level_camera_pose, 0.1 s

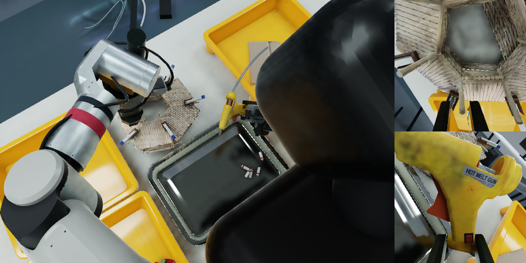R 135 805 352, -75 54 38, 12 -46 88, 29. L -186 748 335, -20 98 10, 41 18 -89, 19. Camera 891, 0 94 34, 100 0 0
R534701338425554538512454588029 L453687334480598510541518411019

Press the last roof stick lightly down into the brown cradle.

R534701338425554538512454588000 L454687334481598510541517410020
